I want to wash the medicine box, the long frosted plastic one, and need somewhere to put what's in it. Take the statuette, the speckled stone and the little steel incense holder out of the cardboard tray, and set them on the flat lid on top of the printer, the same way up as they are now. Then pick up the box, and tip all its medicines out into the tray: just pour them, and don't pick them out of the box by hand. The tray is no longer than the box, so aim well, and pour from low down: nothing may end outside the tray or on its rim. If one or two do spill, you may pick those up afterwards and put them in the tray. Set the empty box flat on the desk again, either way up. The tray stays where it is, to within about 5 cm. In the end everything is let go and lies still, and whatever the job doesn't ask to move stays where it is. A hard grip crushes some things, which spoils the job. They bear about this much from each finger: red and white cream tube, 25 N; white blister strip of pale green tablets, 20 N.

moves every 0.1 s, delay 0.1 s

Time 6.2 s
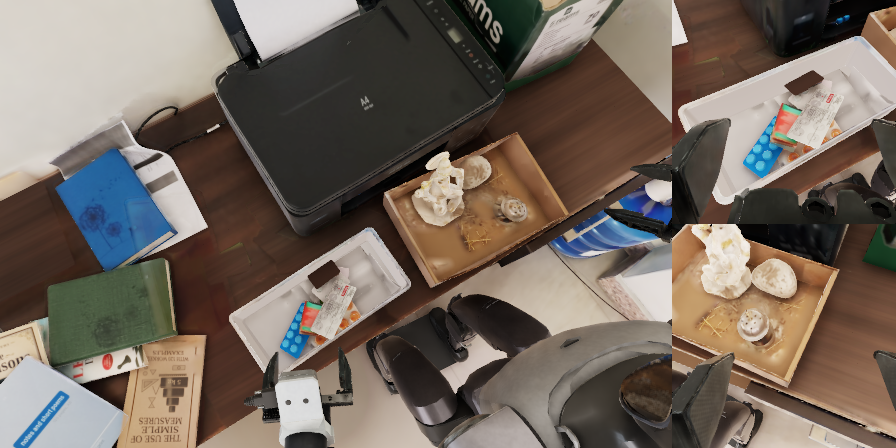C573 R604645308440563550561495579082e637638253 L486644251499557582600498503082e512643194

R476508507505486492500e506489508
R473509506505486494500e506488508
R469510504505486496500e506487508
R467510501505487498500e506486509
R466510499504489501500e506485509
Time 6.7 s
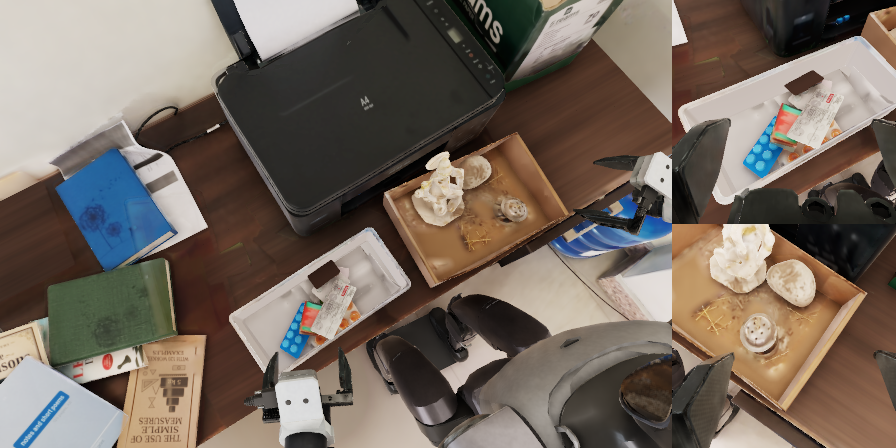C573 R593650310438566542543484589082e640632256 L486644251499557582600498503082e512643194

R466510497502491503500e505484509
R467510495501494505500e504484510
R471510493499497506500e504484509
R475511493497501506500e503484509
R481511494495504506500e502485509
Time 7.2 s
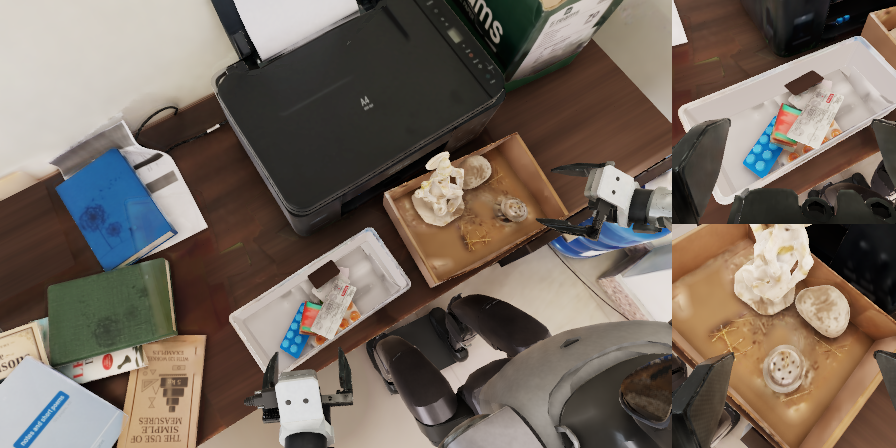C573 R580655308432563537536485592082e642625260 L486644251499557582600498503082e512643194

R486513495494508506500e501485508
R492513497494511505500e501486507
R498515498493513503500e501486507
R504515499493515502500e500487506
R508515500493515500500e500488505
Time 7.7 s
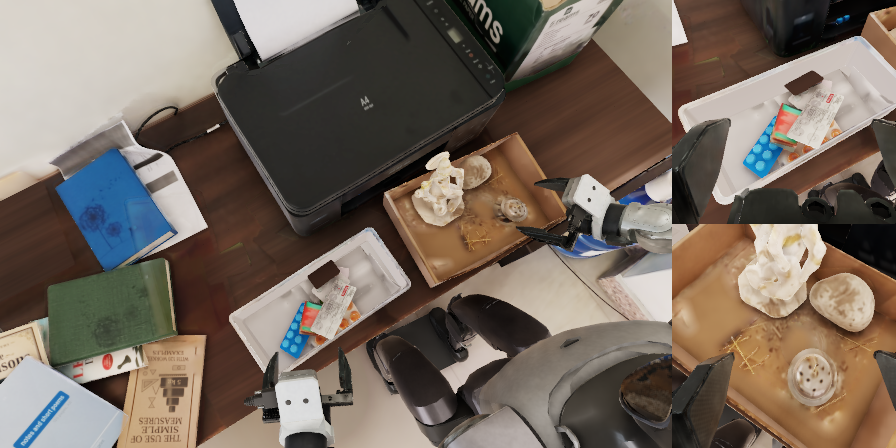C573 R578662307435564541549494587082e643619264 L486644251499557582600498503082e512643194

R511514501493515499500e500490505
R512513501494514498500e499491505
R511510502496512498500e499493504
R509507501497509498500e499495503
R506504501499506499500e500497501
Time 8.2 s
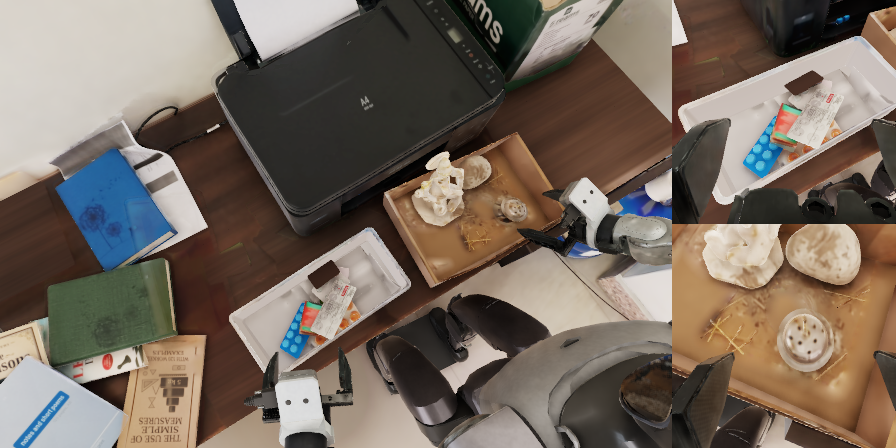C573 R583669306448571547567500574082e643615266 L486644251499557582600498503082e512643194

R502500502500503500500e500498501
R500498502
R499497502
R499497502
R498497503
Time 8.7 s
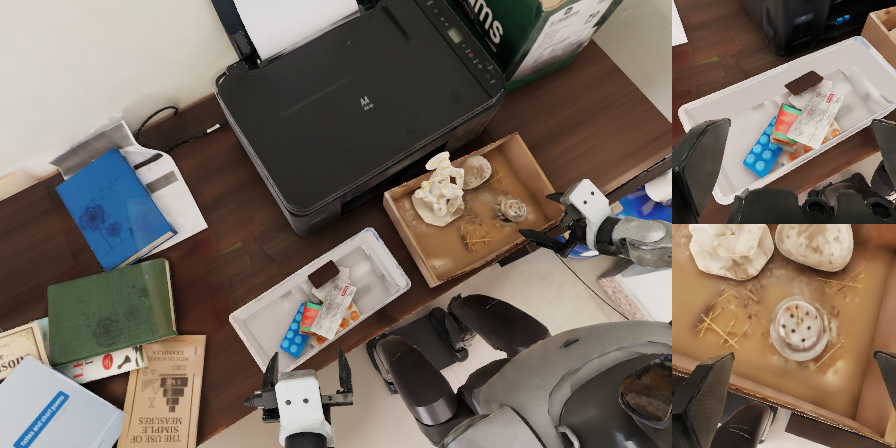C573 R584670306450572548569500572082e643614266 L486644251499557582600498503082e512643194

R498497503
R499497502
hold
hold
R498498501
hold
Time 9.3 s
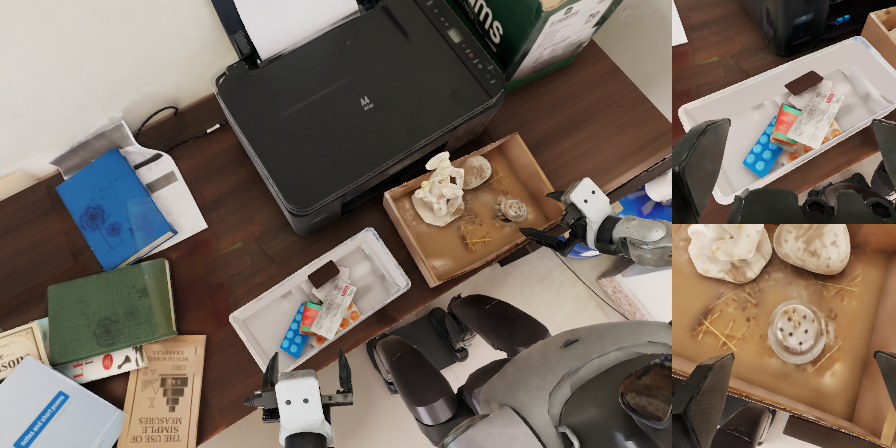C573 R584669307450571548569500572082e643614266 L486644251499557582600498503082e512643194

hold
hold
hold
R498506502500500500485
R495511504500500500485
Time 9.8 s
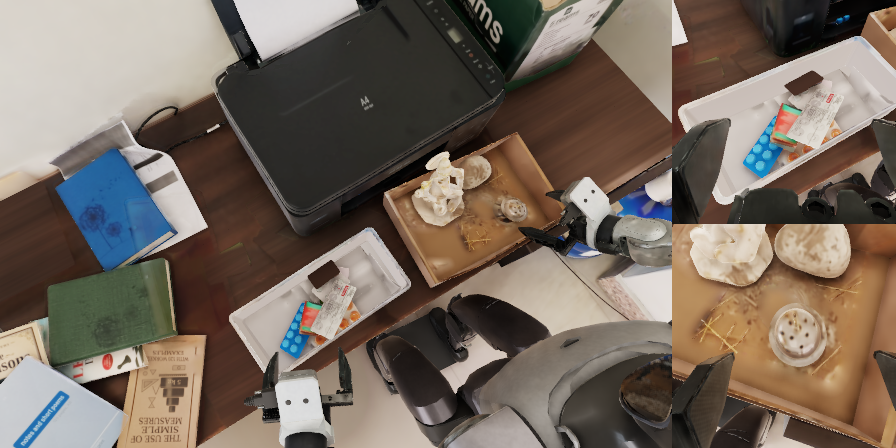C573 R583669307449571548569500573075e642616266 L486644251499557582600498503082e512643194

R496516505499500499492
R498519504
R498519504
R497518505
R498516505
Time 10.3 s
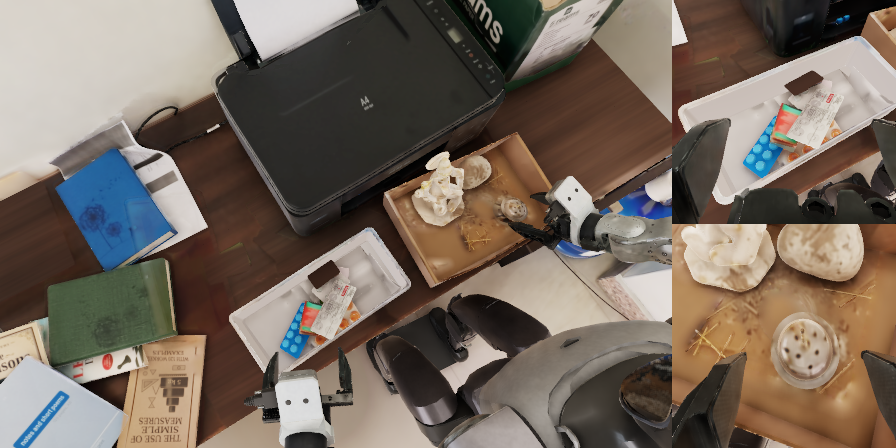C573 R580675310448571548569502572067e641623268 L486644251499557582600498503082e512643194

R499512503
R500509502
R499507502
R498506503
R498506503
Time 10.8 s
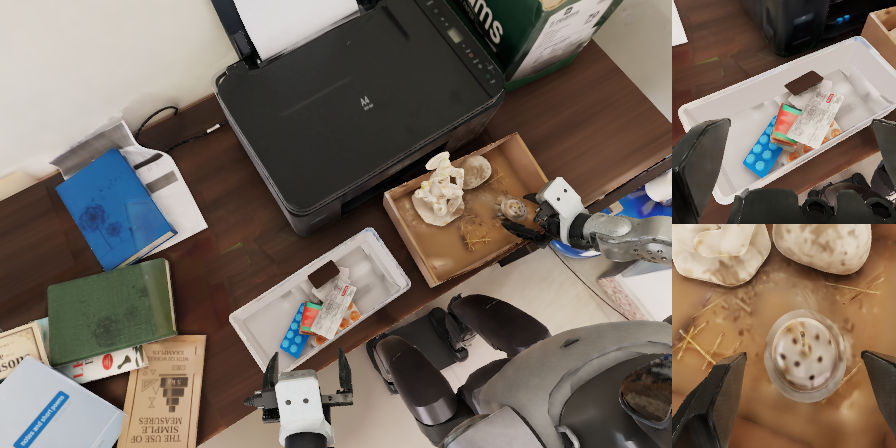C573 R579679311449572548569501572067e639627269 L486644251499557582600498503082e512643194

R499505502501500499460
R500503501501500499460
R500501501501499499460
R500500501501499499460
R500500501501499499460
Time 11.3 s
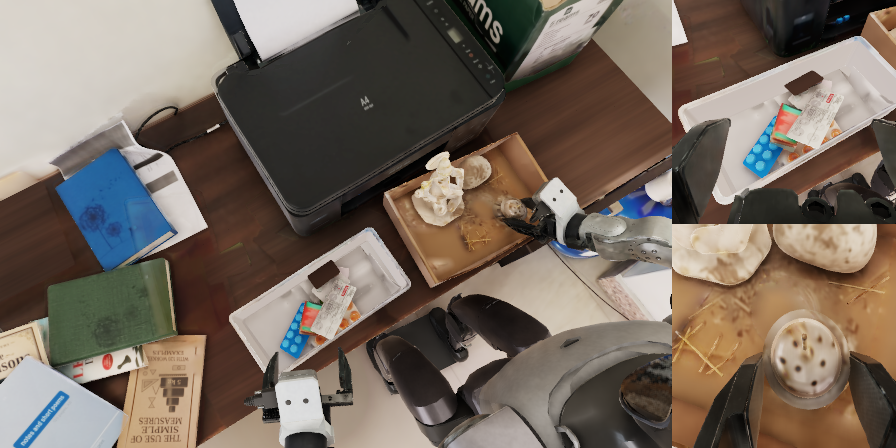C573 R579680311449572548569501572044e639628269 L486644251499557582600498503082e512643194

R500500501501500500460
R501494500
R501488499
R501483498
R499482496
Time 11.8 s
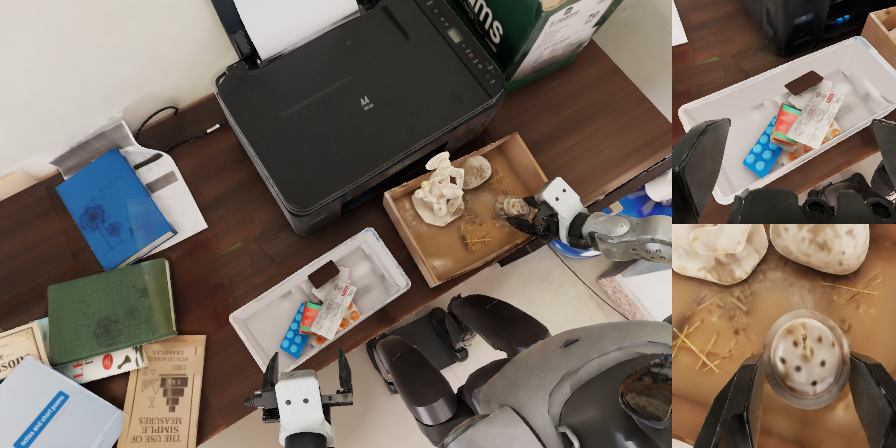C573 R580677311450572548569499573044e639626269 L486644251499557582600498503082e512643194

R499482496
R498484497
R498490499
R498495499
R499498499
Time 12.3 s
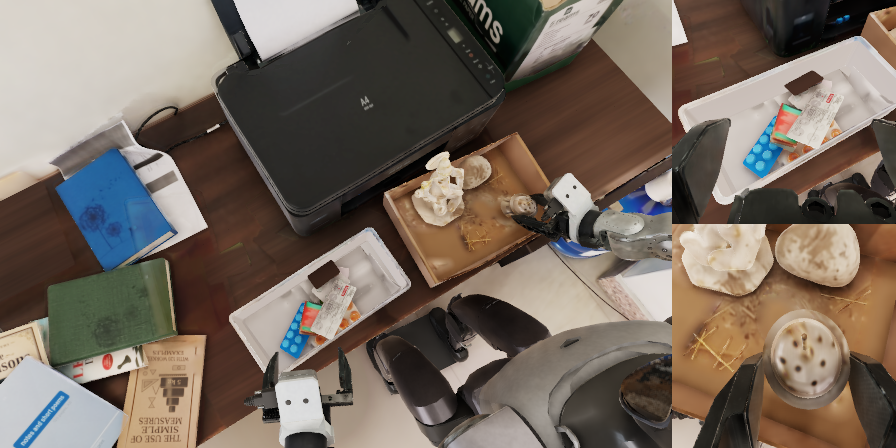C573 R580672310450572548569499573044e640621269 L486644251499557582600498503082e512643194

hold
hold
hold
hold
hold
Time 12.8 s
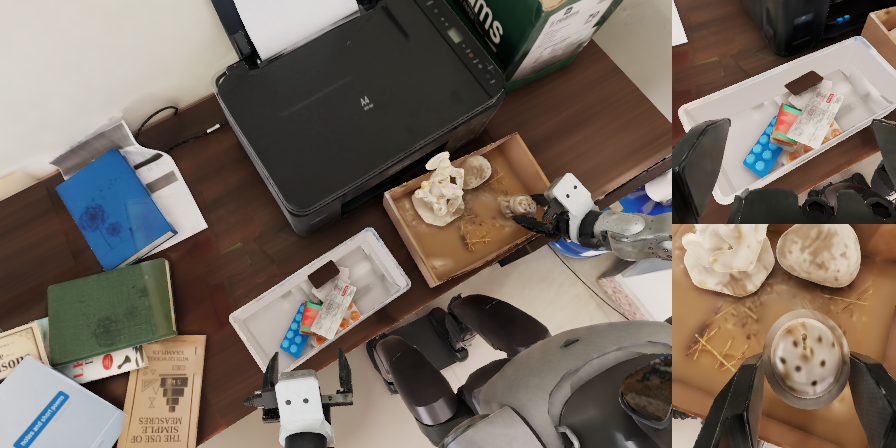C573 R580672310449572548569500572044e640621269 L486644251499557582600498503082e512643194

hold
R498495504
R496491507500499500490
R494488509
R495489509499498499490
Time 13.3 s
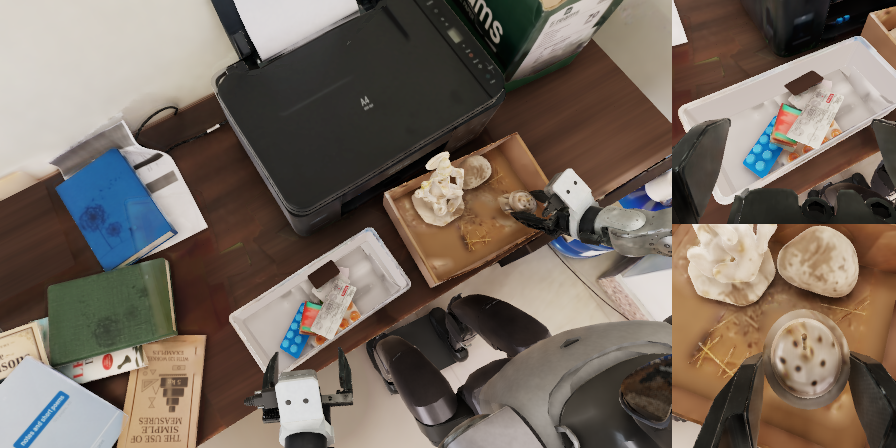C573 R578669312448571548568500573044e640620271 L486644251499557582600498503082e512643194

R496490510
R497490510
R496489509499499500490
R497491508
R497491509
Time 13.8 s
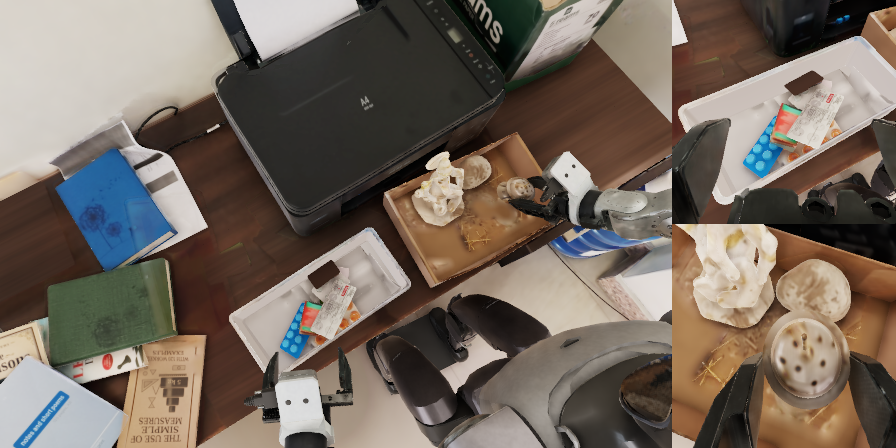C573 R576664316448571546566500575044e638619275 L486644251499557582600498503082e512643194

R496490510500499500490
R496489510
R496490510
R496490510499499499490
R497490510
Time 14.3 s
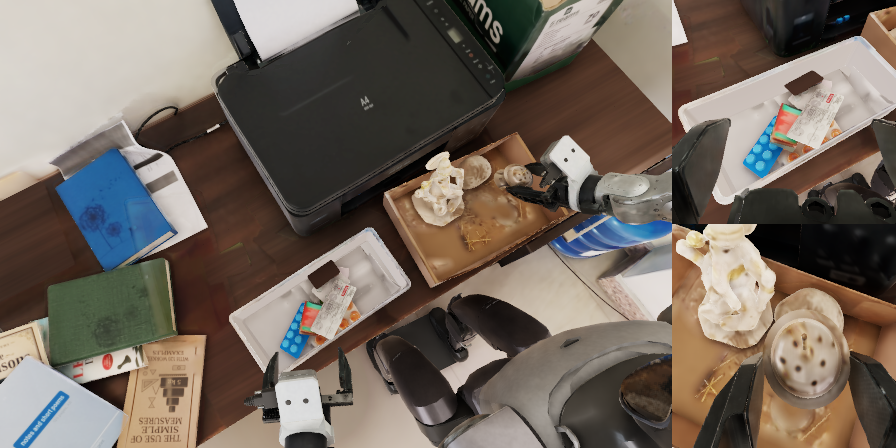C573 R573659319446571546565500576044e636617279 L486644251499557582600498503082e512643194

R497490509
R497492508498499500490
R497491509
R496491509
R495489510499499500490
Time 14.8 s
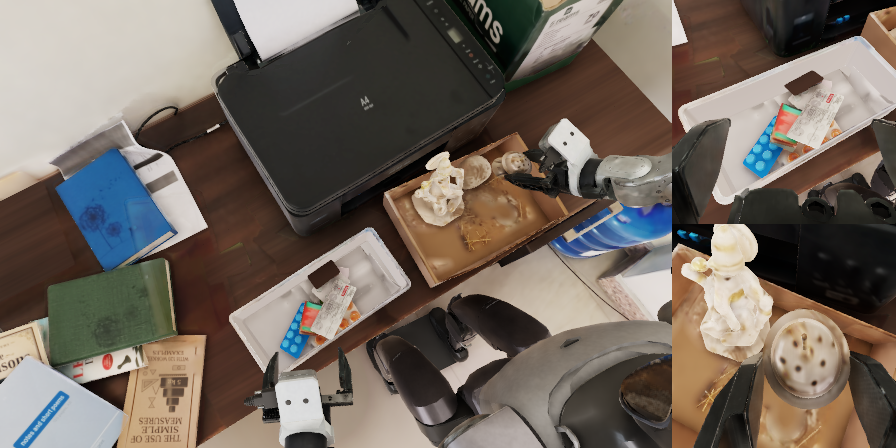C573 R571654323445571544563500578044e633616283 L486644251499557582600498503082e512643194

R495489510
R496489511
R496489510499499500490
R496489511e490503510
R496491509e491505509
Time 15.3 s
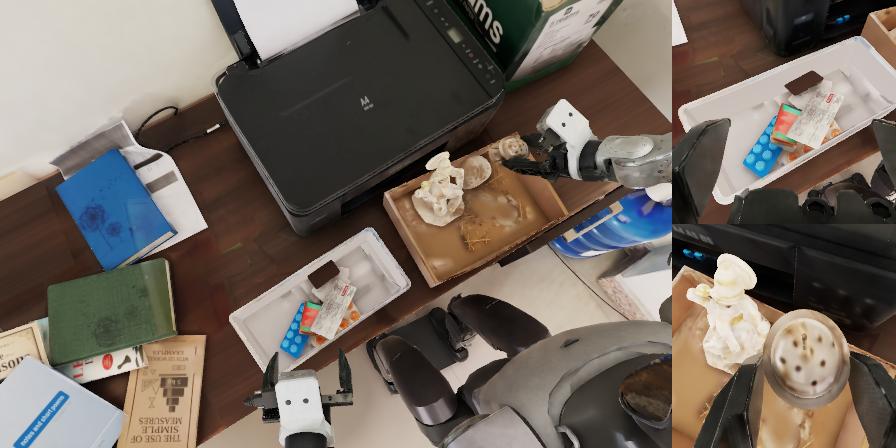C573 R568649327444572542561500579044e630615286 L486644251499557582600498503082e512643194

R497489511
R497485514502500500490
R496485515
R496488513500499499490
R497488513
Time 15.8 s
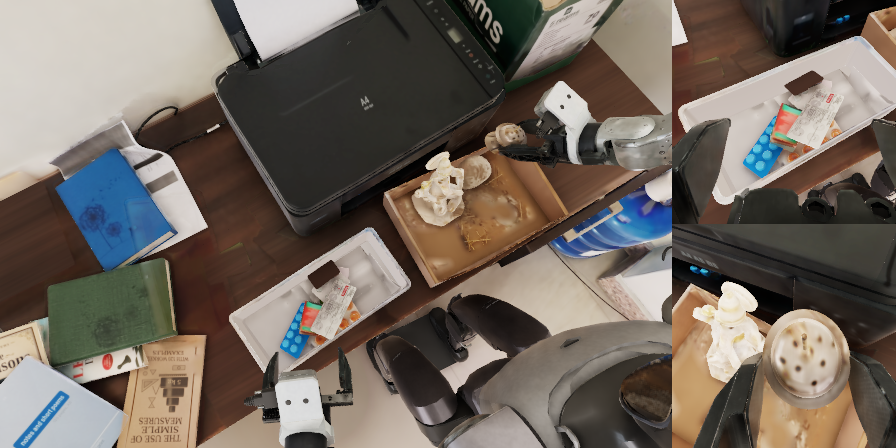C573 R565644331443571541559501581044e626615291 L486644251499557582600498503082e512643194

R496488513
R496489513500500500490
R498492510
R497492511501500499490
R495491513501499499490
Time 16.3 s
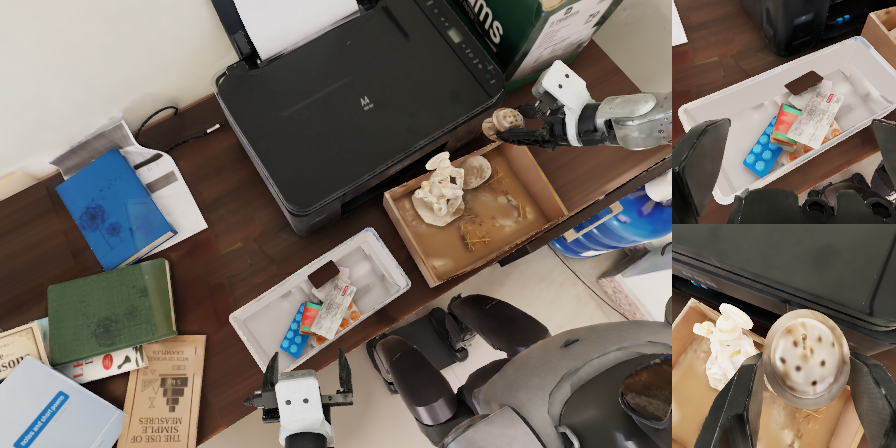C573 R563640334443572539558501582044e621612294 L486644251499557582600498503082e512643194

R493490515
R495492516501500500490
R494494516500499500490
R493496518
R492497519
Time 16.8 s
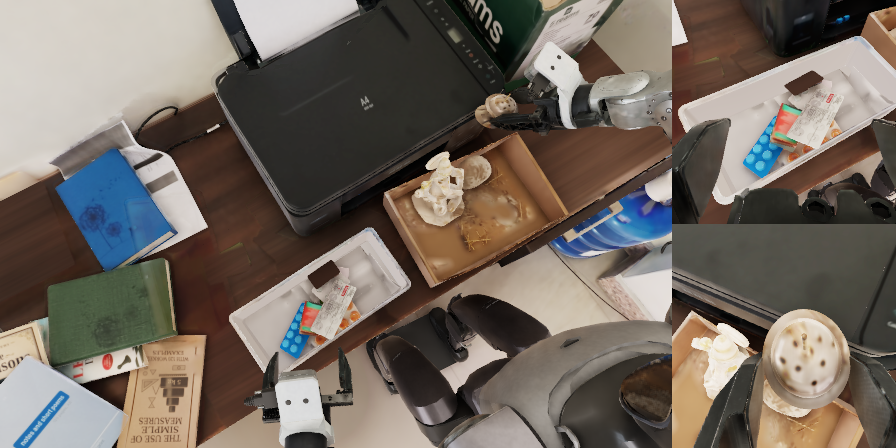C573 R560637340441572537555502583044e616610297 L486644251499557582600498503082e512643194

R493498518501500499490
R493496518502499500490
R493496519
R492496518502499500490
R493496515
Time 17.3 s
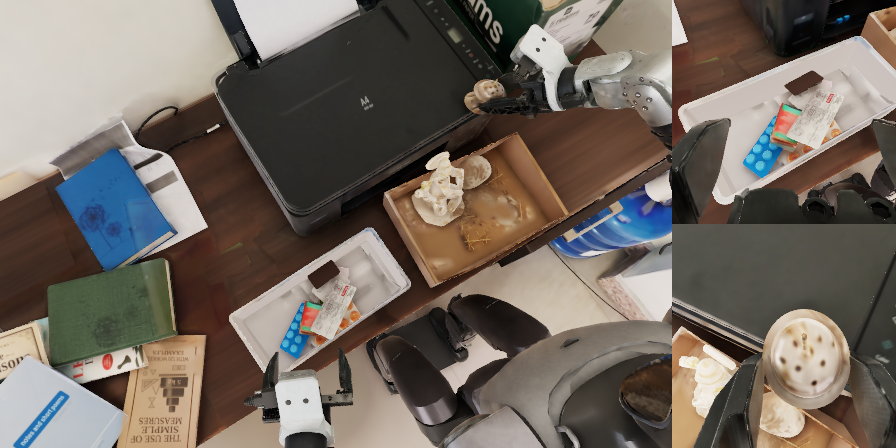C573 R556638346441572536554503584044e610608299 L486644251499557582600498503082e512643194

R494496516
R493496516502499499490
R492495518
R493496518
R493496518502499499490
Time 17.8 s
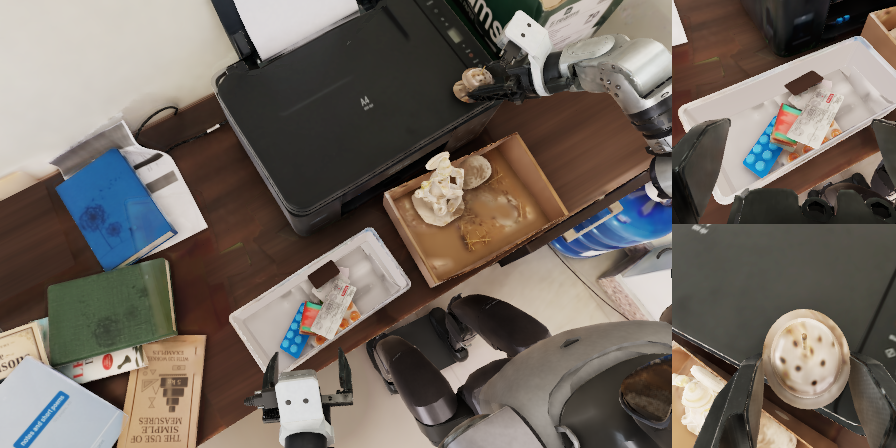C573 R552638351440572535552503585044e603607301 L486644251499557582600498503082e512643194

R494496518
R497500514
R500504510
R501502505
R500501503
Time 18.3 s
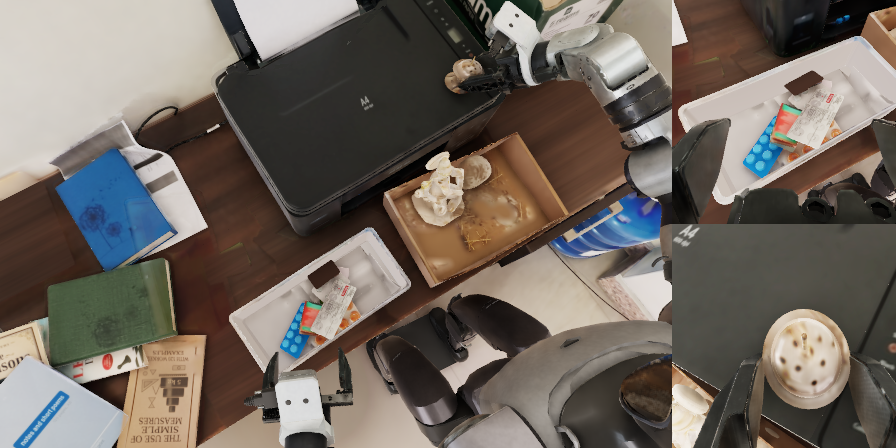C573 R550640356439571535552503586044e596606302 L486644251499557582600498503082e512643194

R500500502
R500501501
R500501501501500498519
R500501500500500498519
R500501500500500498515
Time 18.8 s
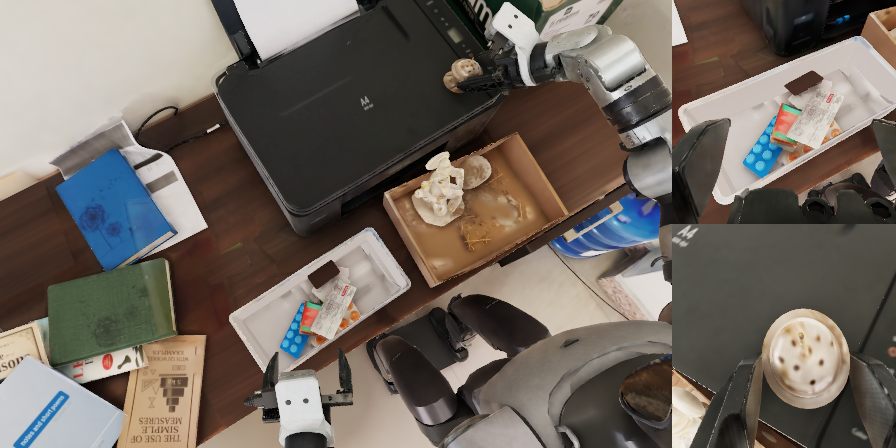C573 R550641357439571535551502586060e596606302 L486644251499557582600498503082e512643194

R500498501
R500497501
R500497501
R499496501
R503493499
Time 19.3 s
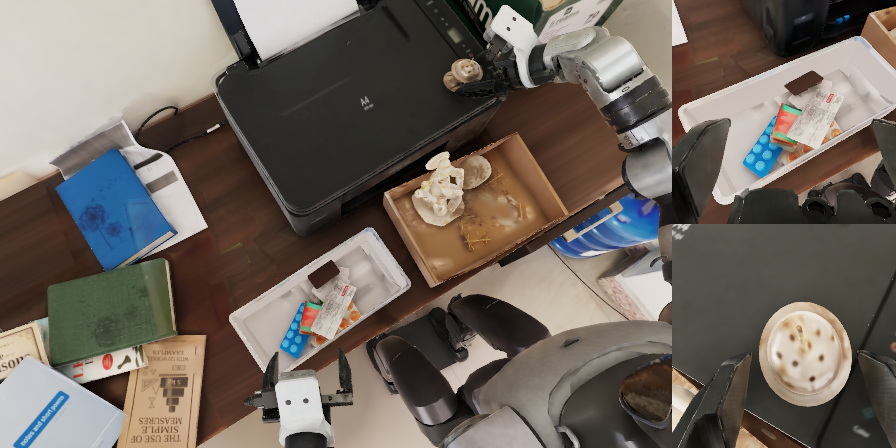C573 R550641357440572535551501586061e596606302 L486644251499557582600498503082e512643194

R508490496
R509489493
R508490490
R507491489
R507490490
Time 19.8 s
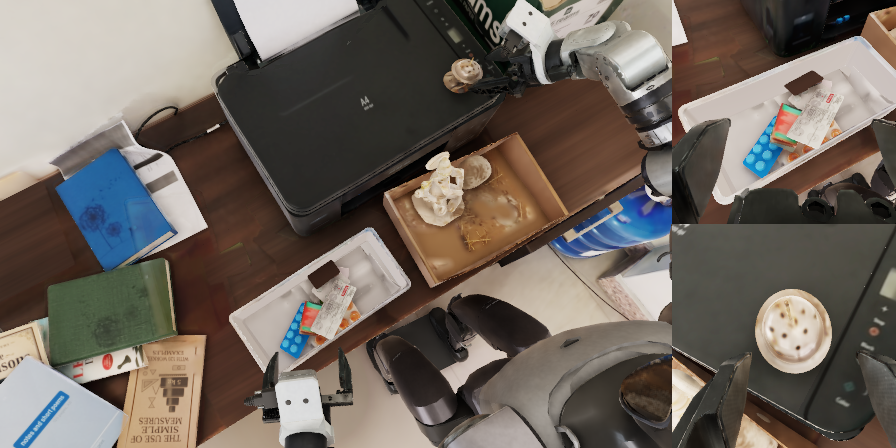C573 R556637355441572536552499585061e601605301 L486644251499557582600498503082e512643194

R507489490
R504492492
R504492491500499504500
R505492490501499506500
R506488489502499507500
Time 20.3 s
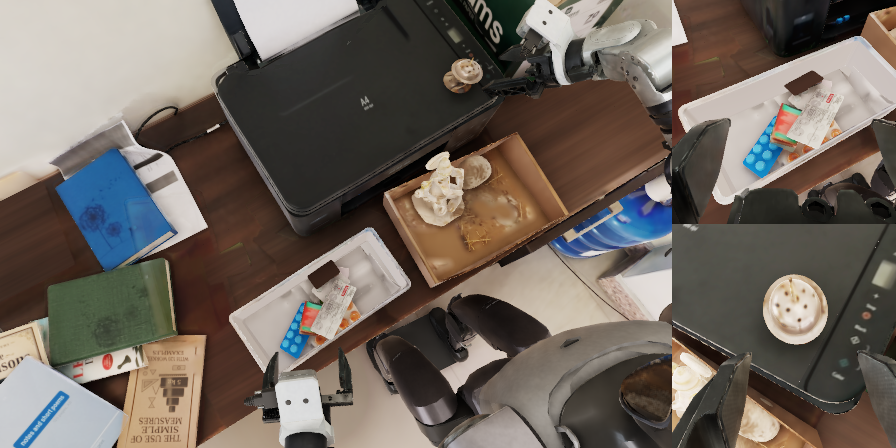C573 R560633352440571537552500585061e608604300 L486644251499557582600498503082e512643194

R503486488503499507500
R503486488503499507500
R504486488503499507500
R502488491502498506500
R502487490502498507500
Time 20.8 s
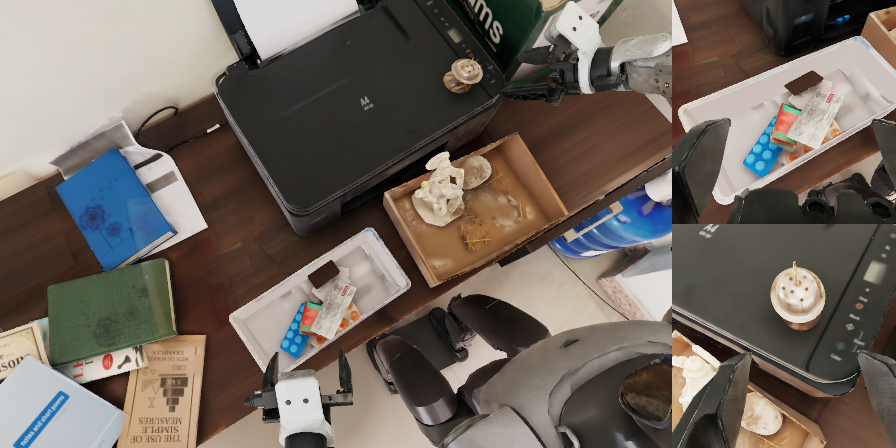C573 R564629348436565539552499586061e617605296 L486644251499557582600498503082e512643194

R503487490503499509500
R504485488504499510500
R503483488505499510500
R502482489505499510500
R499486493503499507500
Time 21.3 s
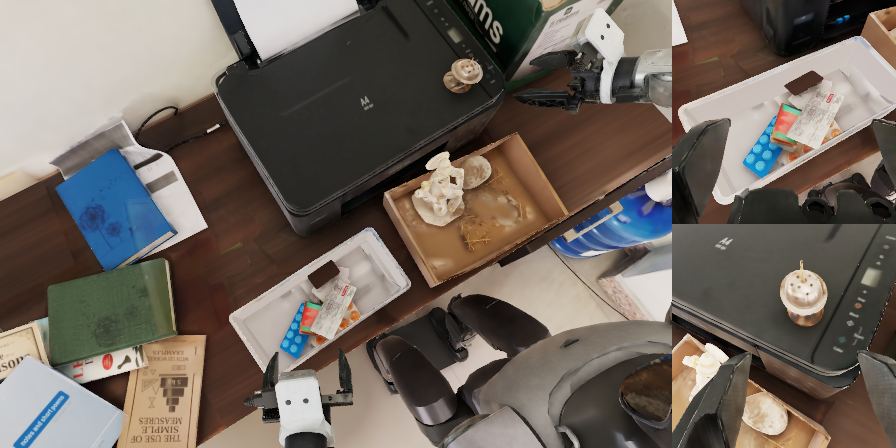C573 R567626344430557543552500585061e623606292 L486644251499557582600498503082e512643194

R497489496502499505500
R498494499501499503500
R499495499
R500496500
R501497500
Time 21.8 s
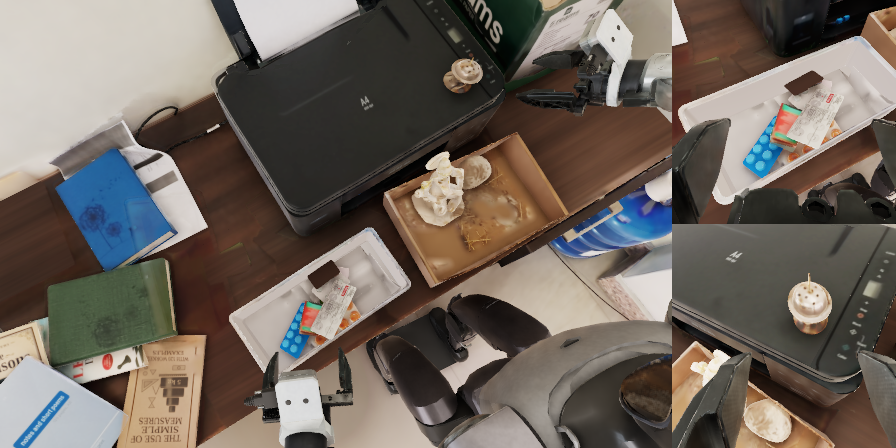C573 R566624343428554543551500586061e625606291 L486644251499557582600498503082e512643194

R501498500
hold
hold
hold
hold
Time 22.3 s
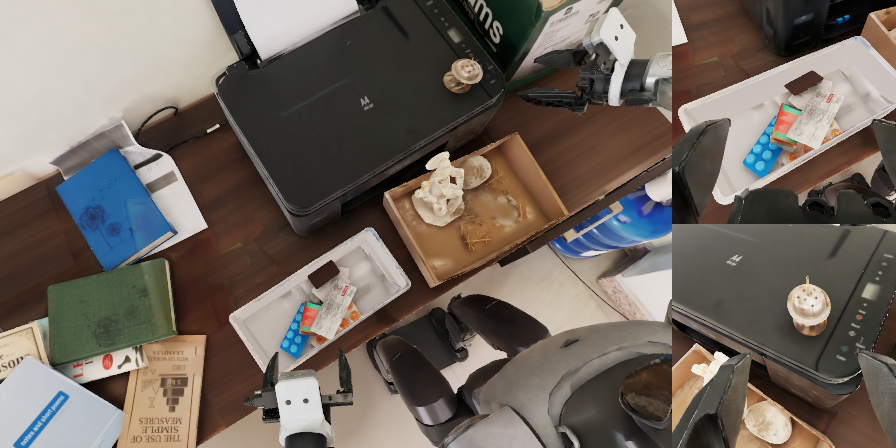C573 R567623343427553543551501586061e626607291 L486644251499557582600498503082e512643194

hold
R496508498500498499500e499503501
R486528493501493497500e499513502
R474552482502487496500e498525502
R465567467503481497500e498534500
R461562454503478501500e499537496
R464547450503479505500e500533494
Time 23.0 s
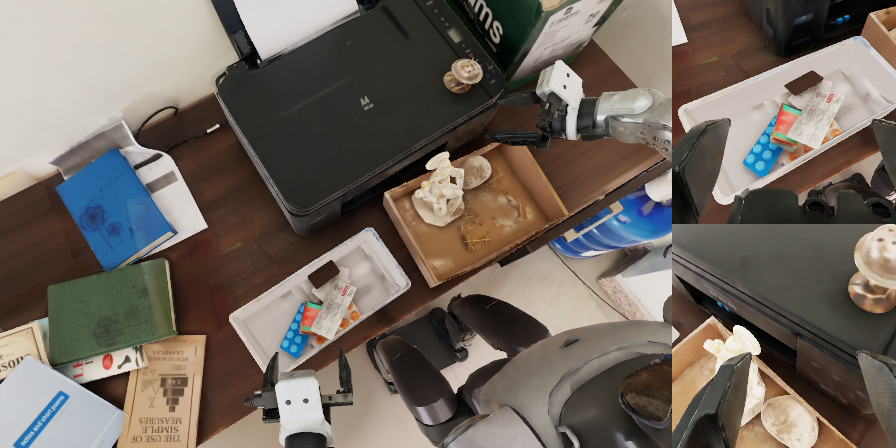C573 R556646332421555526533502594061e625616291 L486644251499557582600498503082e512643194

R475527461503485506500e500522494
R487510480503492504500e500510497
R494501493503496501500
R497501498
R498501498
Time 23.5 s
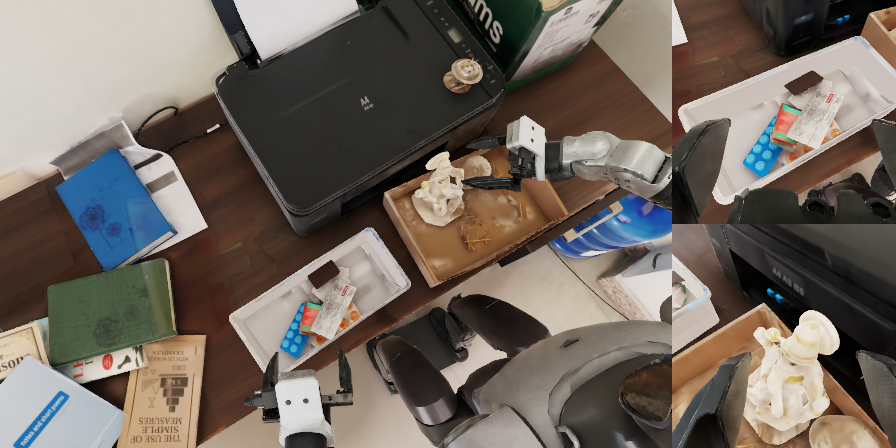C573 R550653323415550517521502598061e626623289 L486644251499557582600498503082e512643194

R498501498
R499501498
hold
hold
hold
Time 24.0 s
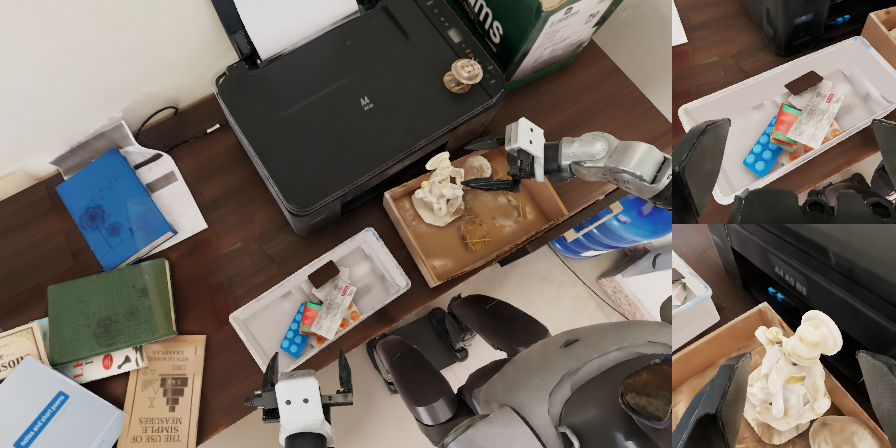C573 R550653322416551517520501598061e625624289 L486644251499557582600498503082e512643194

hold
R497505500
R495511501
R494515503
R495515504
R495516504
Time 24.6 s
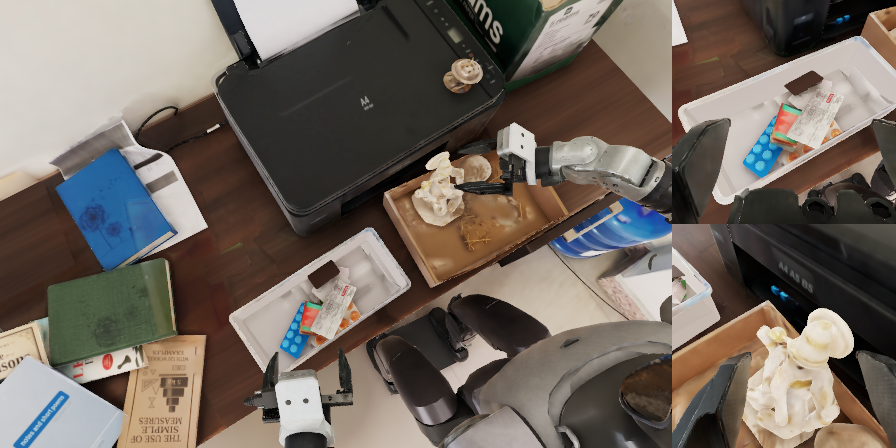C573 R548657322415550516519501598061e623626289 L486644251499557582600498503082e512643194

R495515504
R496514503
R498509503
R499506502
R499506502
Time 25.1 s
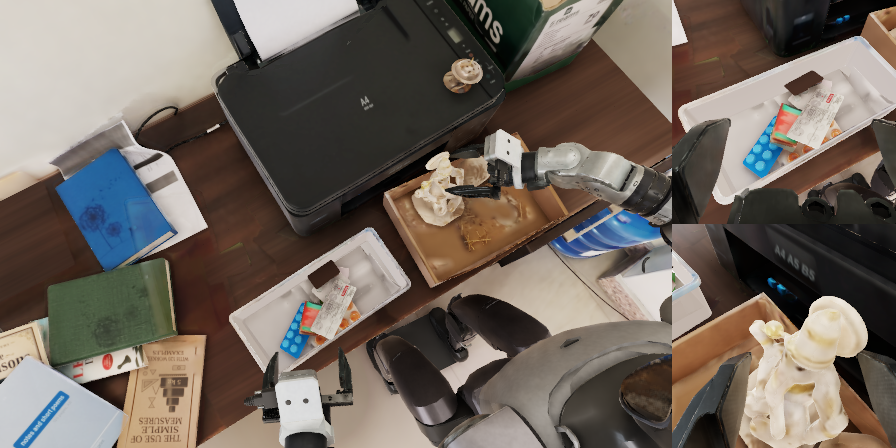C573 R546662323415551517520501598061e621629290 L486644251499557582600498503082e512643194

R497506501
R498506501
R499504501500500500460
R500502501500500500460
R500501501500500500460
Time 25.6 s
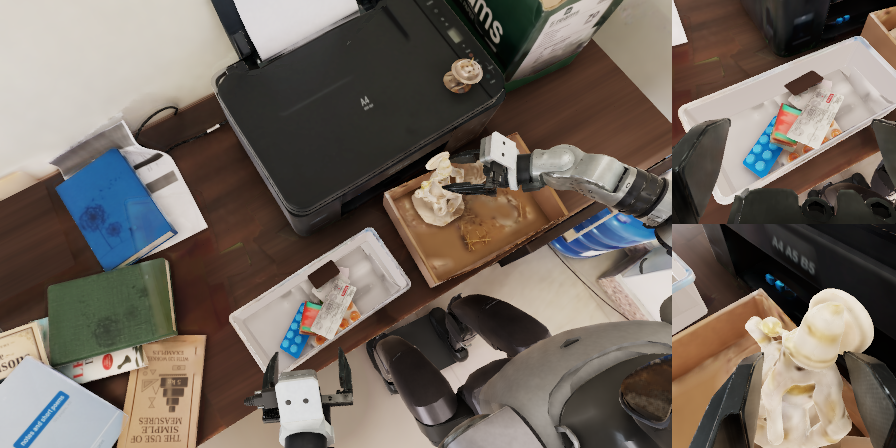C573 R545664323415550517520500598038e620630290 L486644251499557582600498503082e512643194

R500501499499500500463
R500501499499500500463
R500501499499500500463
R500495498
R501489497
R502484496
